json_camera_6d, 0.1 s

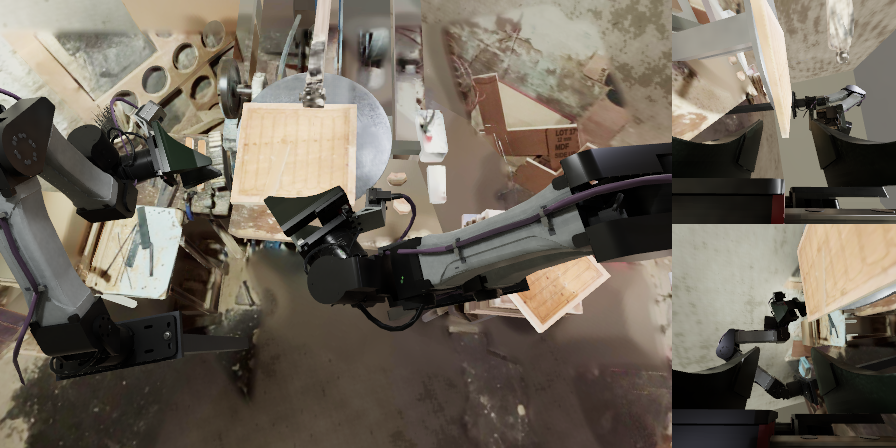R -82 -15 607, -55 -69 48, 21 44 87, 82. L -246 -113 744, 95 -29 13, 9 -14 -99, 75. Camera 702, 0 -29 -96
{"right": {"position": [-0.082, -0.015, 0.607], "rotation": [0.811, -0.577, 0.098, 0.208, 0.441, 0.873], "gripper": 0.082}, "left": {"position": [-0.246, -0.113, 0.744], "rotation": [-0.304, -0.946, 0.109, 0.090, -0.142, -0.986], "gripper": 0.075}}

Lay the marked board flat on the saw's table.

{"right": {"position": [-0.082, -0.014, 0.607], "rotation": [0.811, -0.577, 0.096, 0.210, 0.440, 0.873], "gripper": 0.082}, "left": {"position": [-0.285, -0.122, 0.735], "rotation": [-0.448, -0.849, 0.281, 0.058, -0.340, -0.938], "gripper": 0.075}}
